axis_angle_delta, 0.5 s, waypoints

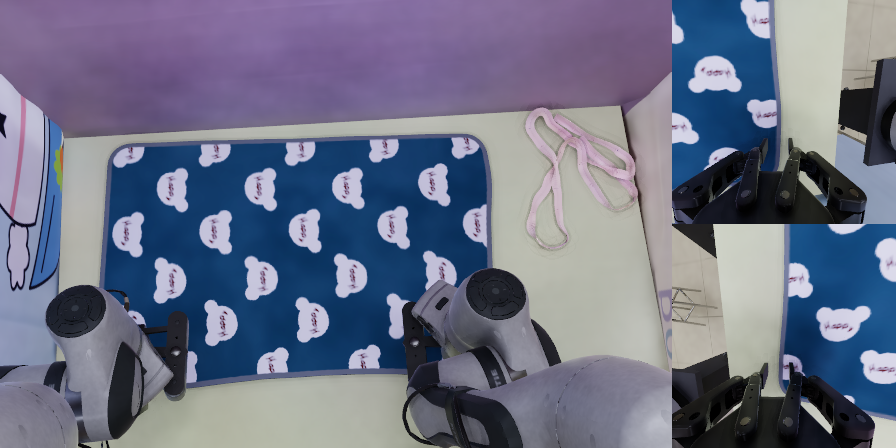R 275 -165 36, -18 0 -98, 98 -2 -18, 37. L 286 326 36, -18 1 -98, -98 2 18, 38. Camera 201 30 1223, 26 -2 -96, -6 -100 0

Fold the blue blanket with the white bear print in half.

right position: 0.4 0.3 -2.0; rotation: 0.67 -0.74 0.09 0.2; gripper: 3.8
left position: -0.1 -0.1 -2.2; rotation: -0.51 -0.55 -0.66 0.2; gripper: 3.8
